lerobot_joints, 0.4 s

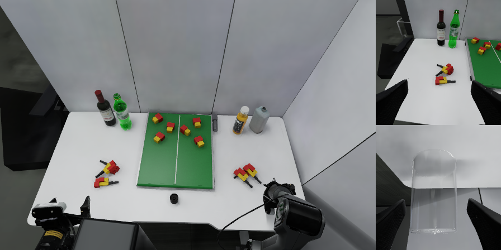R joints -14 93 -27 -74 43 -43, 188 -502 73, 0 -66 -75, 100 0 0, 91. L joints -1 0 -28 8 60 -7, 113 328 269, 87 11 -48, 12 -99 -2, 99. Camera -88 -39 1027, 57 0 -82, 4 -100 3
{"right_j1.pos": -14.0, "right_j2.pos": 93.1, "right_j3.pos": -27.3, "right_j4.pos": -73.7, "right_j5.pos": 42.8, "right_j6.pos": -43.0, "right_grip.pos": 92, "left_j1.pos": -1.3, "left_j2.pos": 0.1, "left_j3.pos": -28.4, "left_j4.pos": 7.7, "left_j5.pos": 59.5, "left_j6.pos": -7.5, "left_grip.pos": 100}

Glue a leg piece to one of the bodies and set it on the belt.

{"right_j1.pos": -13.9, "right_j2.pos": 92.0, "right_j3.pos": -27.6, "right_j4.pos": -72.5, "right_j5.pos": 43.3, "right_j6.pos": -44.6, "right_grip.pos": 93, "left_j1.pos": 0.0, "left_j2.pos": 2.4, "left_j3.pos": -28.9, "left_j4.pos": 7.1, "left_j5.pos": 59.6, "left_j6.pos": -8.9, "left_grip.pos": 60}
